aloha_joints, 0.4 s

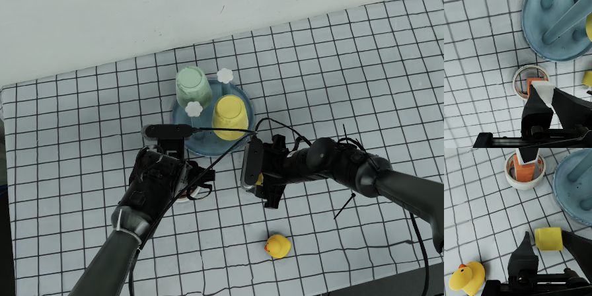R joints 23 113 -57 56 24 -94, 349 -70 23, 21 45 -87, 91 -41 1, 58. L joints -31 117 -83 4 47 -20, 381 74 59, 18 -7 -98, -27 -96 2, 25. Camera 202 20 778, 28 -5 -96, -27 -96 -3
[-0.536, 2.049, -1.448, 0.078, 0.826, -0.347, 0.25, 0.403, 1.979, -1.002, 0.983, 0.421, -1.637, 0.58]

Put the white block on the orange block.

[-0.535, 2.051, -1.434, 0.085, 0.823, -0.356, 0.20, 0.405, 1.979, -1.002, 0.986, 0.420, -1.643, 0.57]
